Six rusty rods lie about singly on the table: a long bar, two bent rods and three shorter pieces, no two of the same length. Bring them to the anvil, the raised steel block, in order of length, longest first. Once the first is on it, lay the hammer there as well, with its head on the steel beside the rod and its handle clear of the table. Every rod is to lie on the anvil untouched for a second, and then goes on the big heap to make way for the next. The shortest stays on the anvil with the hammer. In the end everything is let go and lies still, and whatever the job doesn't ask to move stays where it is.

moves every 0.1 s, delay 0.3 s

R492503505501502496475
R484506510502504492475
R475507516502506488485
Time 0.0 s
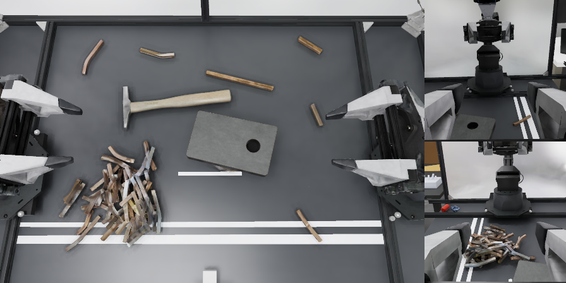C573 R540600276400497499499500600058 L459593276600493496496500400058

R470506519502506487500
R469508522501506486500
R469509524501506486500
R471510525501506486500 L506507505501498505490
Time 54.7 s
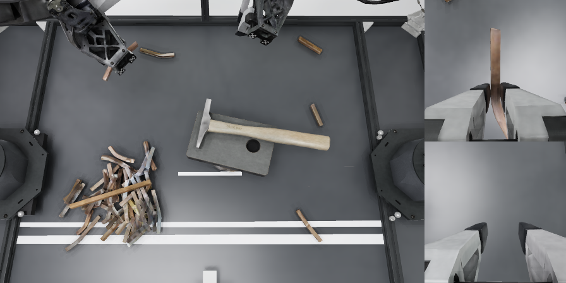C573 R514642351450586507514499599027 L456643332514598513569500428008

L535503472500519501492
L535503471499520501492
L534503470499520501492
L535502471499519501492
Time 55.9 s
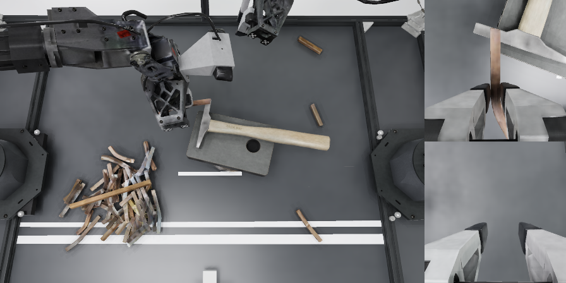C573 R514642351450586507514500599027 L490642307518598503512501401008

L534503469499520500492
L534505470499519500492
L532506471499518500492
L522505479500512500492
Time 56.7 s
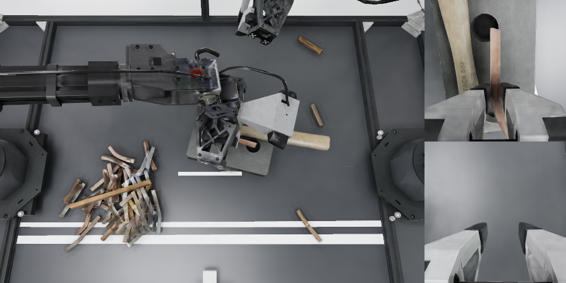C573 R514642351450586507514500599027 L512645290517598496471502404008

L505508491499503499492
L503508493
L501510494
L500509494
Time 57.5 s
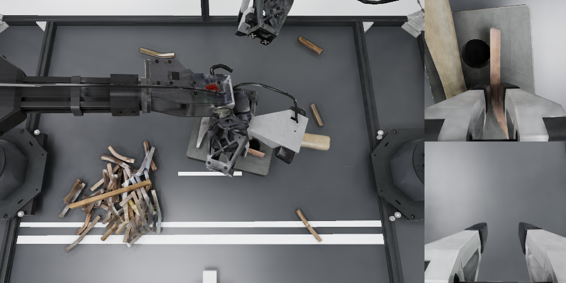C573 R514642351450586507514499599027 L516651288518598495466502406008

L498509494
L497507493
L497504494
L498503494
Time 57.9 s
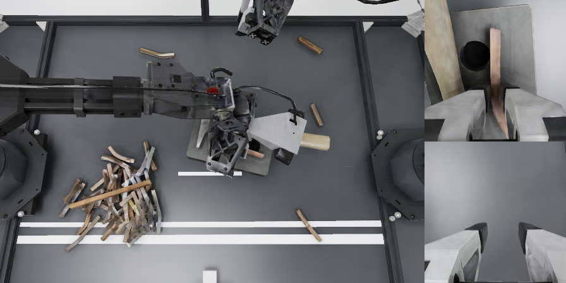C573 R514642351450586507514499599027 L516653288518598495466502406008

L498502494
L498502493500502501520
L498503494500502501520
L499501497500501501515
L498501499
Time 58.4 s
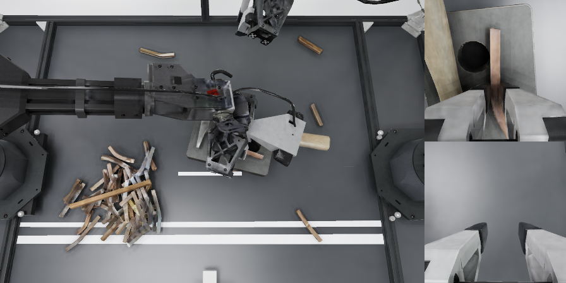C573 R514642351450586507514499599027 L515655287517598495465501406012

hold
hold
hold
hold
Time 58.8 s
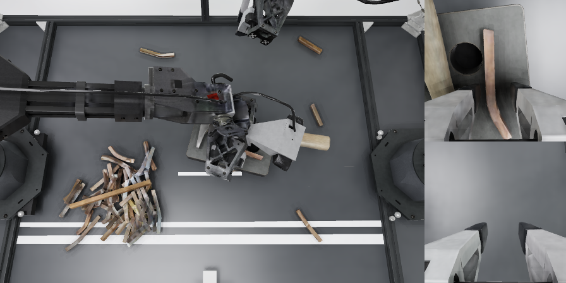C573 R514642351450586507514499599027 L515655286516598495464501407027

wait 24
R491505501500501500505 L501500502500500500493
R483509503500502501505 L502500505500500500493
R472513504500503502500 L502499505500500499475
R465516504501502502500 L502497504500500499479
R461517504501502503500 L502498503500500499492
R459517504501502503500 L502497503500500499492
R460517505501503503500 L502497503500500499492
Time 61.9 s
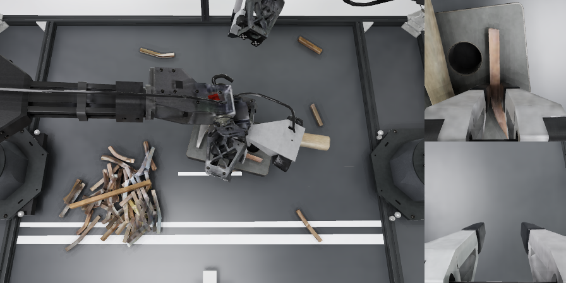C573 R507646353449586509517500599032 L515655286516599495464501407008

R460516504501502503500 L502497503
R460516504502502503500 L502489504
R460516505501503503500 L502480504
R459516505502503503500 L496470499500499500492
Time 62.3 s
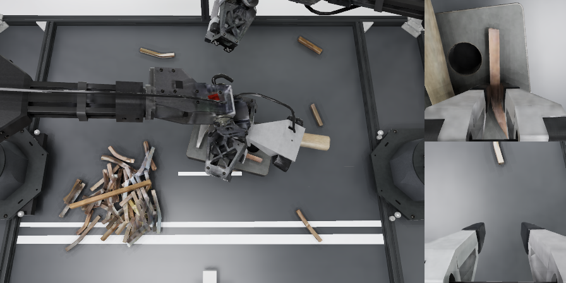C573 R494653355447584511521500598032 L515655286516599495464501407008

R460515505502502503500 L490463495
R460514504502502504500 L480467489500496498492
R460514504502502504500 L472474485501493497492
R462511504502502504500 L465488480501493498492
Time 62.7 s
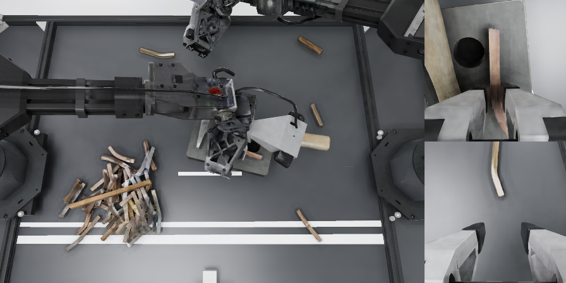C573 R482660357446583514524500597032 L513651287514599494464500407008

R465510503502502503500 L464495477500494498492
R471506501502501503500 L463500477500494499492
R476503501 L463502479500493499492
R482500500501501502500 L464503480500493499492
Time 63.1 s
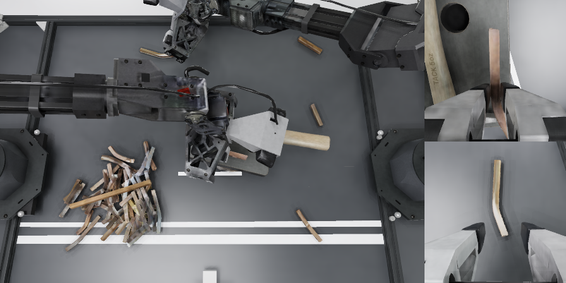C573 R470666359444581516528500596032 L503646282516599496473500404008

R485499501 L464503479500493499492
R488498500 L463505480501494499492
R490496499 L463506480501494499492
R492494498 L463508480501494500492
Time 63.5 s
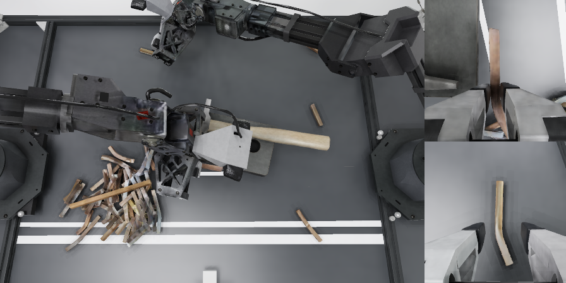C573 R464669360443581517529500596032 L491648276517598497484500401008

R494494498 L463509481500493500492
R495493499 L462509480500494500492
R495492497 L462510481500494500492
R496492498 L462511481501494500492
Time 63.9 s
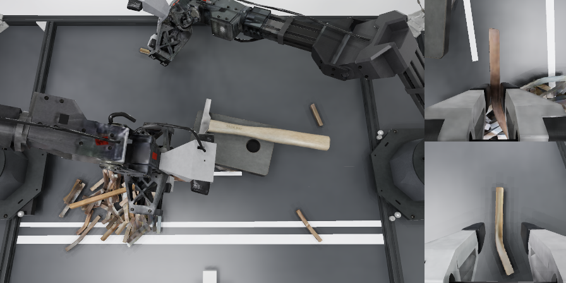C573 R463670360444581517529500596032 L479650270518598499493500400008

R496492498 L465511483501494501492
R496492498 L475509487501497501492
R497494499 L479508490501498501492
R498494500 L480508492501497501492
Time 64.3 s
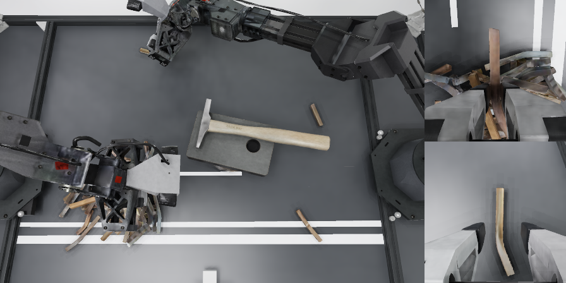C573 R462670360444581517529500596032 L467653264519598500503499400008

R499496502 L480508491
R500496501 L486506494
R500496501 L488505495501499501492
R500497501 L488506496
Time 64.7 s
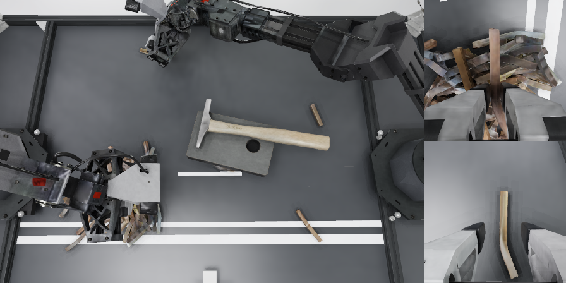C573 R462669359443580518529499596032 L461655261519598501507499400008

R500496501 L488507495501499501492
R500498500 L490506496
L490506496
L490505497501499501492
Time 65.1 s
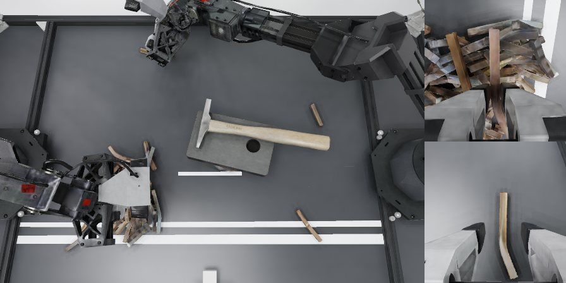C573 R461669359443580518529499596032 L458655260519598501509499400008

R500498501 L491506497
R500498501 L491505497
R500498501 L492505498
R500498501 L493505498
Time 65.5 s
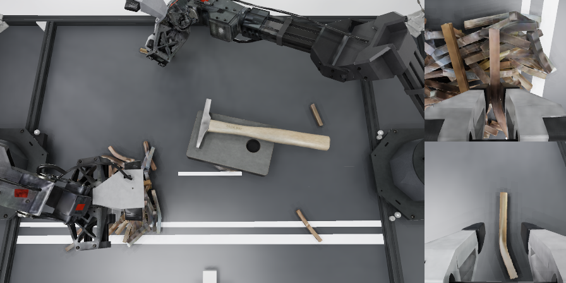C573 R461669359443580518529499596032 L456656259519598501511499401008

L494505499
L495505500
L496504499
L496504500
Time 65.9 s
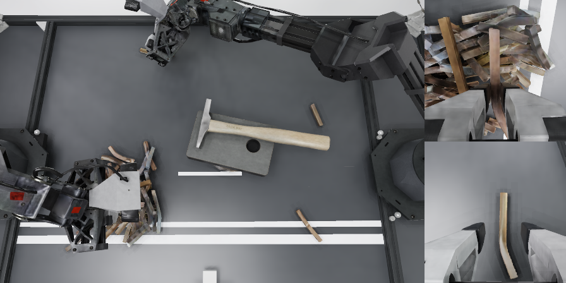C573 R461669359443580518529499596032 L455656258519598501511499401008

L496504500
L497503499
L497503500
L498503500
L499502500
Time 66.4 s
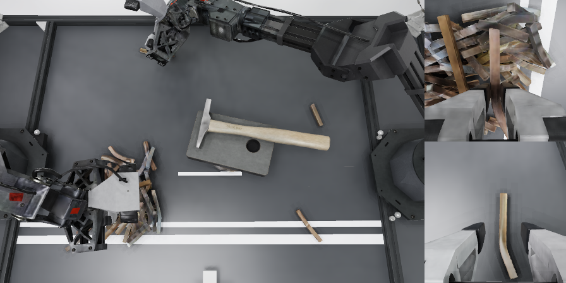C573 R461669359443580518529499596032 L454656258519598501510499401008

hold
hold
hold
hold
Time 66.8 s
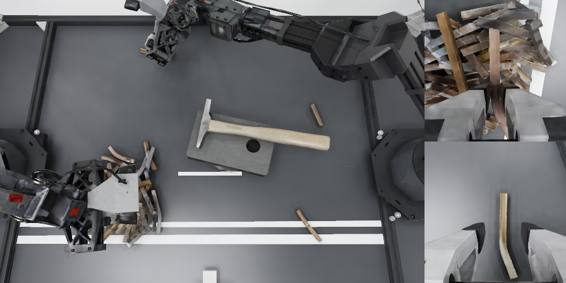C573 R461669359443580518529499596032 L454657258518598502510500401008

hold
L500503500
L500505500
L500506500
L499507501
L499508501
L499506501
L499508501
L500500500
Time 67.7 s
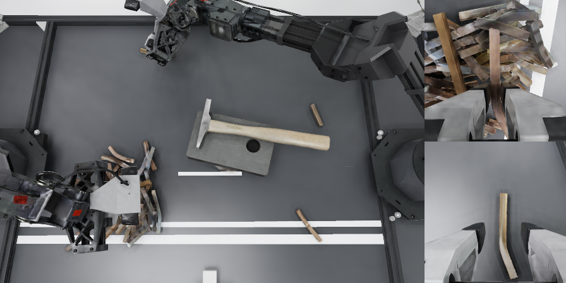C573 R461668359443580518529499596032 L454659258519598502510500401008

L500500500
hold
hold
hold
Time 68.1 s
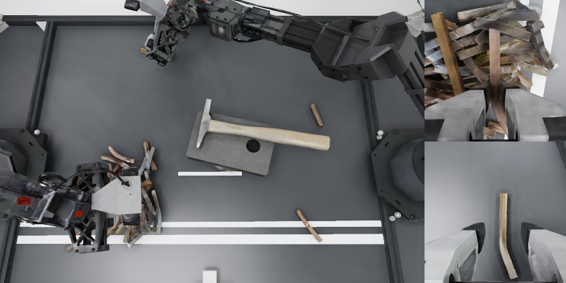C573 R461668359443580518529499596032 L454660258518598502510500401008

R500509500 L500500500500500500514
R499517500 L501499499500500499512
R500526499 L501499499500500499509
R502535498 L500500500
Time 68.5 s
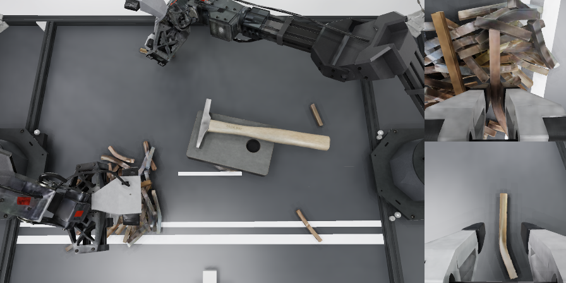C573 R461668360442580518529499596032 L454660258518598502510500401010

R503539497 L500493500
R504538498 L500488501
R504531497 L501478500
R504524497 L502472499
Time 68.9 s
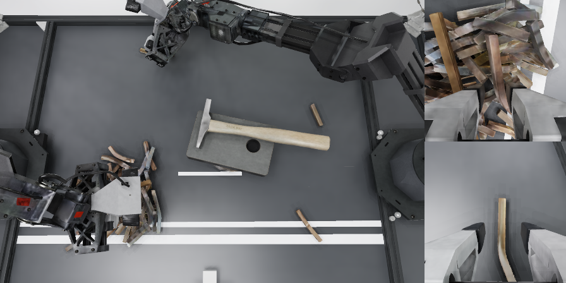C573 R460672360440578519530499596032 L454660258518598502510500401019

R504521497 L503469499
R504521497 L503470499
R504520497 L502479499
R504520497 L502488499
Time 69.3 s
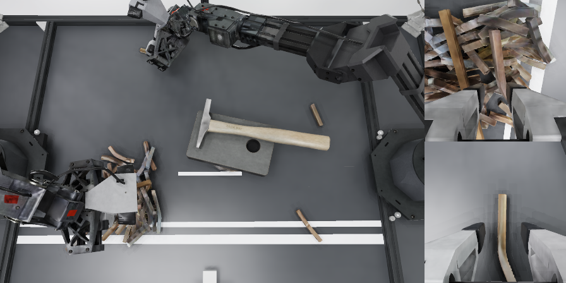C573 R460674360440578519530499596032 L454653258518598503511501401019

R503515498500500498468 L502494499
R503509498500500499468 L503495499
R501503500500500500481 L503495499
R502503500500500499493 L502497500
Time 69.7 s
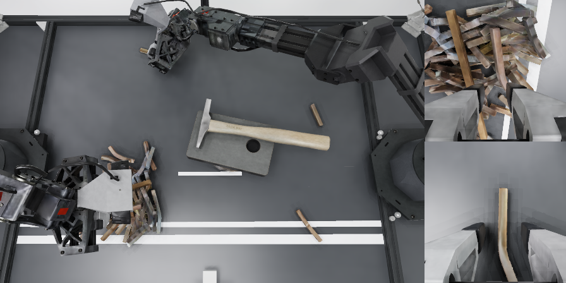C573 R461678360442579518529499596019 L453649258517598503511501401019

R501502500500500499493
R501502500500500499493
R501502500
R501502500
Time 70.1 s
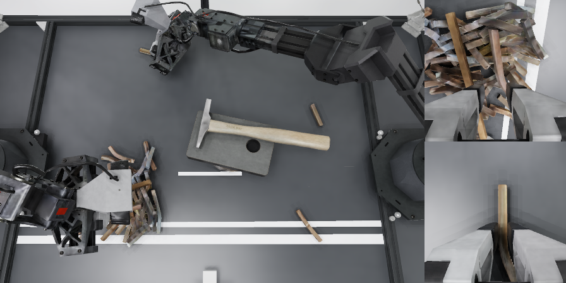C573 R461679360442579519529499596008 L454648258518598502510500401019

R501502500
R501502500
R501493500
R501484500
R502470497
R503457496
R504447489
R507442484501500504493
R506448480501500504493
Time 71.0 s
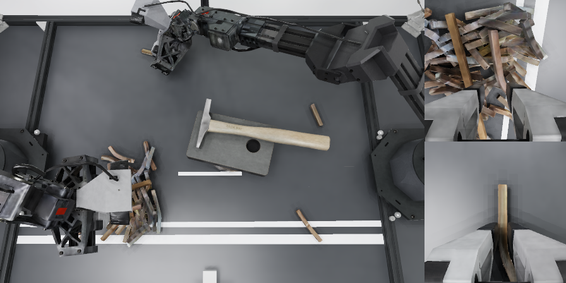C573 R463676359445582517529499596008 L454648258519598502510500401019

R507451476501499503493
R507454476501499503493
R507458478501500503493
R506463482501500503493
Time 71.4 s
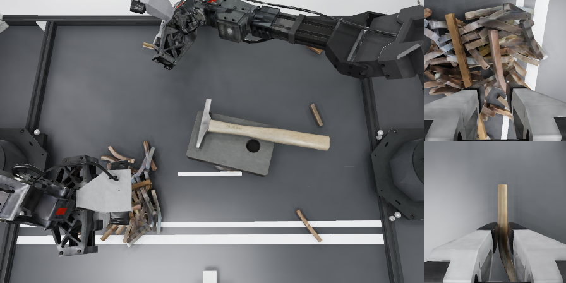C573 R467664354444581518529499596008 L454648258519598502510500401019

R505468486501500503493
R503471488501500503493
R502475489
R501477490
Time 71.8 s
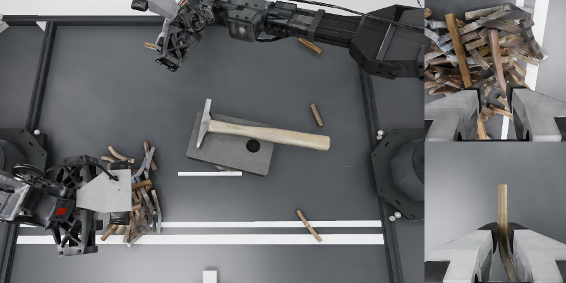C573 R470655348444581517529499596008 L454648258519598502510500401019

R501478491
R500478492
R500479493
R500480492
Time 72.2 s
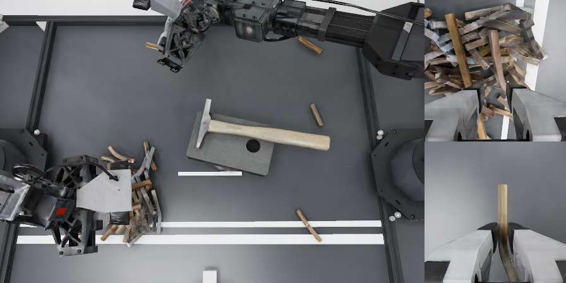C573 R472652345444581518529499596008 L454648258519598502510500401019

R500482493
R498484494
R498486497
R497487497
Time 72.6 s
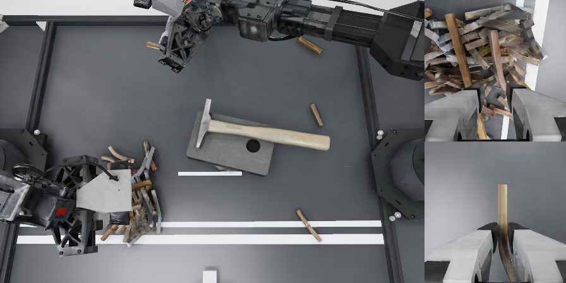C573 R473649344444581518529499596008 L454648258519598502510500401019

R497487497
R497486498
R498488498
R497492498
R499496499
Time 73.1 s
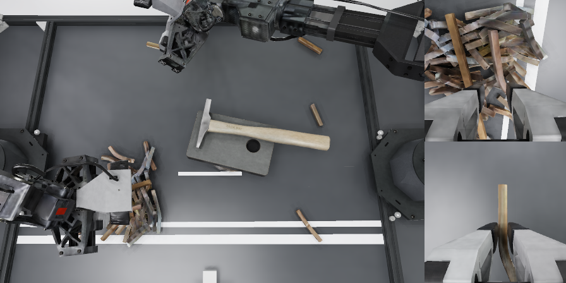C573 R473648344444581518529499596008 L454648258519598502510500401019

R499498500
hold
hold
hold
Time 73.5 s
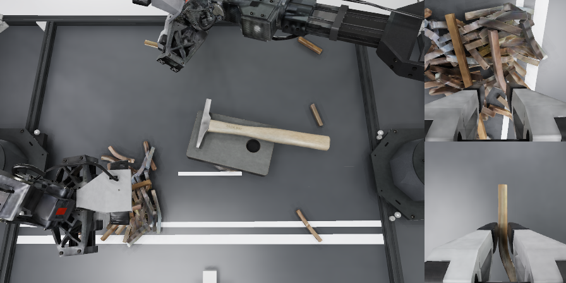C573 R472646343442580518529499596008 L454648258519598502510500401019

R505499493
R510499485
R516499475500501500493
R520501469
R522502466500501499493
R523504466
R524504467
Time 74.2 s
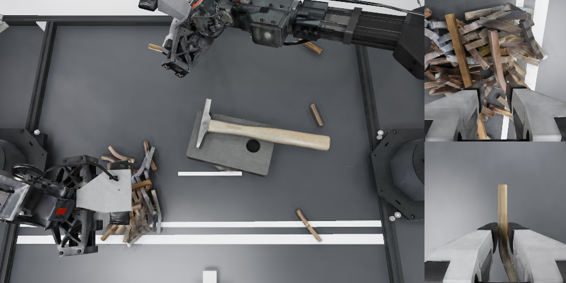C573 R476644336442579519530499595008 L454648258519598502510500401019

R524505468500501499493
R525506467
R525507466500501498493
R525507467
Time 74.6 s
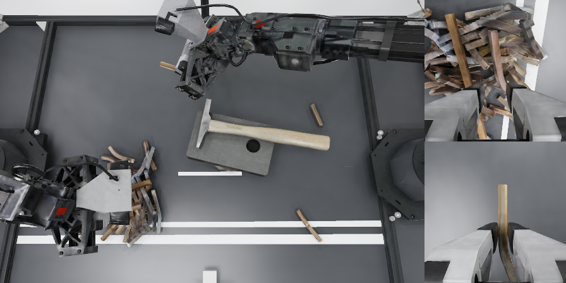C573 R484643324441578520532500595008 L454648258519598502510500401019

R524508467501501497493
R524509468
R524510467
R525510467501500497493
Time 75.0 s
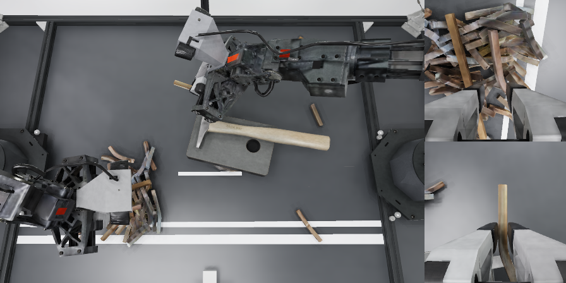C573 R492641313441578521535500594008 L454648258519598502510500401019

R525510468
R525512468501500497493
R525514469501501496493
R526518470501501496493
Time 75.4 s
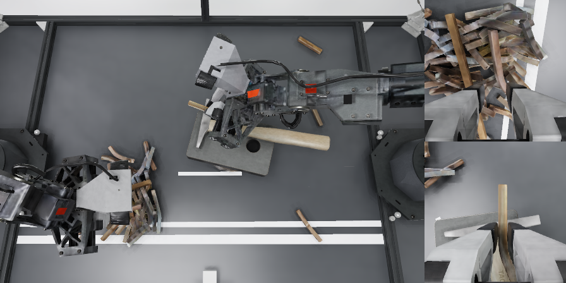C573 R499640301441578522536501593008 L454648258519598502510500401019

R524521473501500496493
R517520482502499496493
R512524490502499496493
R509528496502500496493
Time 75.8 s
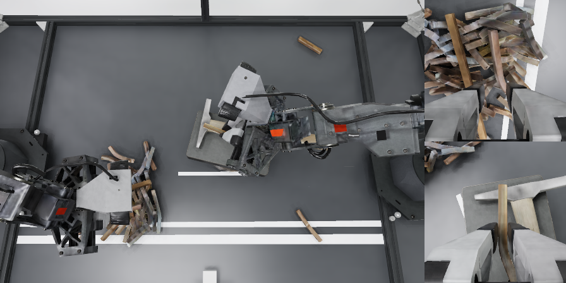C573 R506641289441578522538502593008 L454648258519598502510500401019

R508530496502500495493
R507530498502500495493
R505529499502499495493
R504527502502499495493
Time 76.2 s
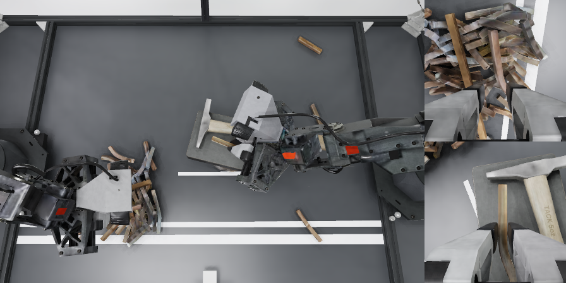C573 R509644286440577523538502593008 L454648258519598502510500401019

R504524502501499495493
R505525502501500494493
R505526503501500494493
R505524503502500494493
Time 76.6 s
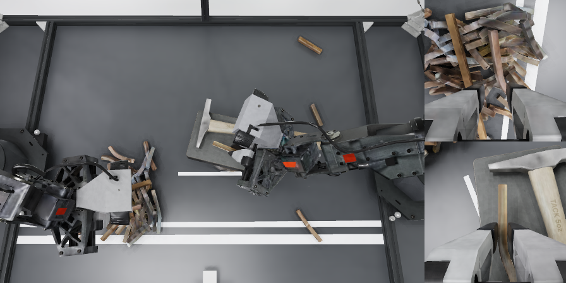C573 R509648285440577523537502593008 L454648258519598502510500401019

R505523504502500495493
R505522503501500495493
R505522502501500495493
R505520503501500494493
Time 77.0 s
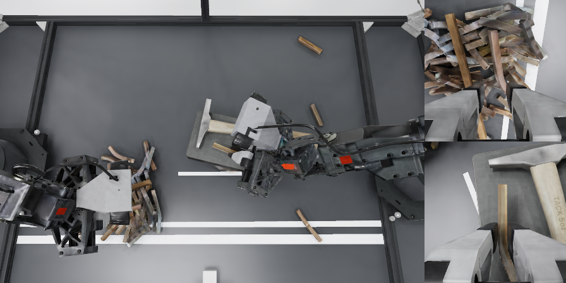C573 R509650285440577523537501593008 L454648258519598502510500401019

R506519504502500494493
R505518503502500495493
R506519504502500494493
R504513503501500496493
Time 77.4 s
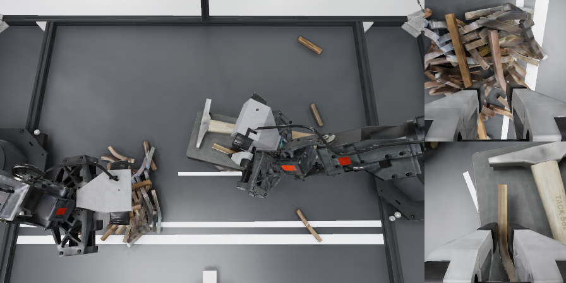C573 R509651284440577522537502593008 L454648258519598502510500401019

R503508502
R502505501
R501502501
hold
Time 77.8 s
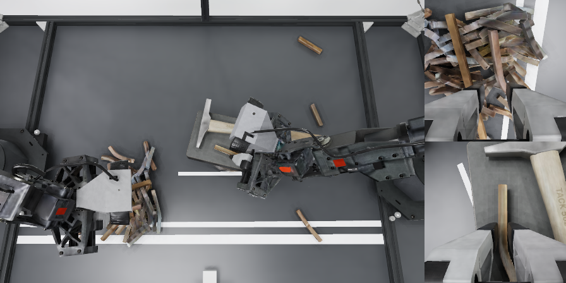C573 R510655285443579523537499593008 L454648258519598502510500401019

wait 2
R500500501500500500521
R500500501500500500521
R500500500500500500516
hold
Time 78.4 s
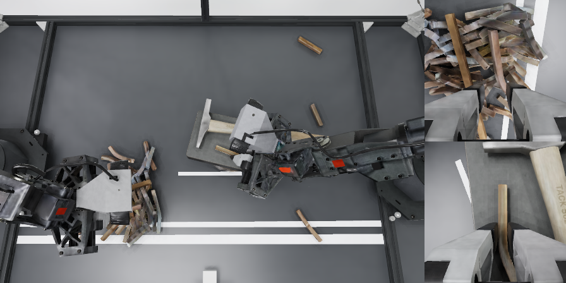C573 R510655285444579523537499593012 L454648258519598502510500401019

hold
hold
hold
hold
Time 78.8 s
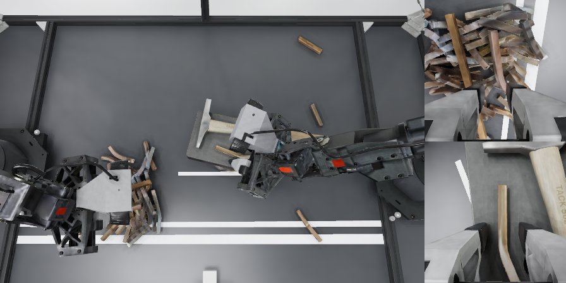C573 R510655285444579523537499593027 L454648258519598502510500401019

hold
R500490500 L508499503499502500512
R500481500 L517499507499504499512
R504472495499502500500 L528498513500505498507
R506463489499503502500 L535497515500506497500
R514473481498506500505 L537497516500506497500
R520486472498508499505 L538497515500506497500
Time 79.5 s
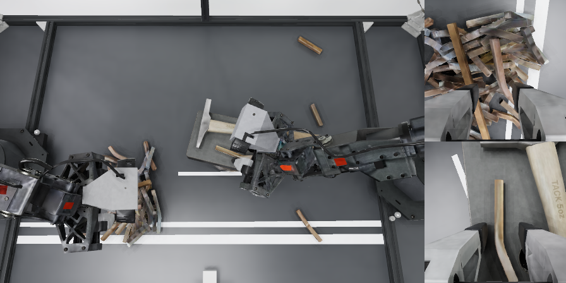C573 R513653286447581524538497593027 L459647260520598501506500400030

R524499470497511497500 L538498516500507497500
R528506471497511496500 L539497516499507497500
R529510473497510495500 L539496515499507496500
R530512474497511495500 L539496516499506496500
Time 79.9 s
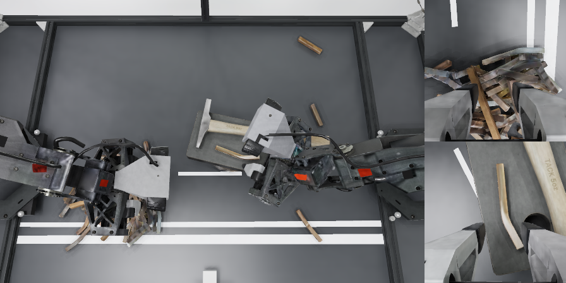C573 R518648280451583527546498589032 L470646265522597500498501400030

R530513473497511496500 L539496516499507496500
R530513473497511496500 L539496516499507496500
R529515474496511495500 L539495516499506496500
R530518475496511494500 L538495516499506496500
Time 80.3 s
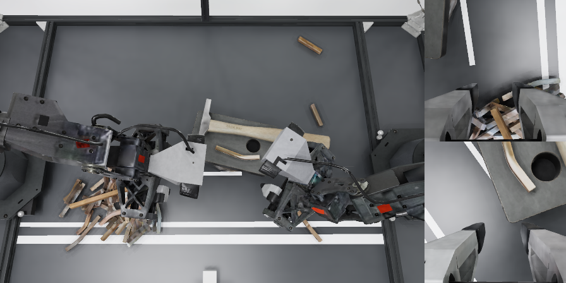C573 R528652271460586531559499581032 L483646271526597498488501401030

R530520477496511494500 L538495516499507496500
R529519477497510495500 L536494515499507497500
R520514483498507497500 L526494510499504498500
R517512487498506497500 L522494508499503497500
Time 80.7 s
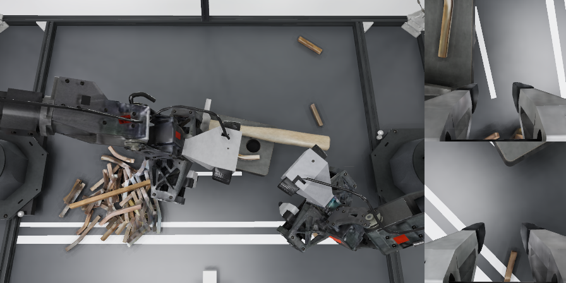C573 R539658262470590531572500570032 L498646277529596495478501402030

R516512489498506497500 L520494507499504497500
R516512489498506497500 L519494507499504497500
R511508492500503498500 L512493505499502498500
R509506494500502498500 L511493504
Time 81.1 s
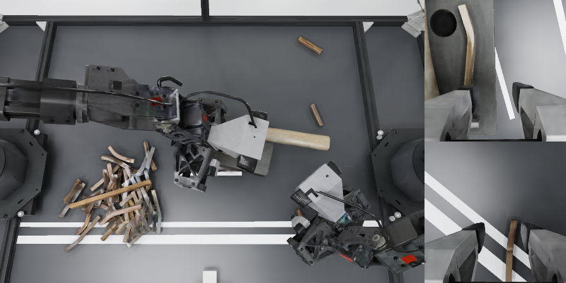C573 R545662257476592530578500563032 L507645281530595493473501404030

R509506494500502498500 L511492503499502498500
R509507494499503498500 L511493504499502497500
R508506495 L508494502
R506505495500502499500 L508493502
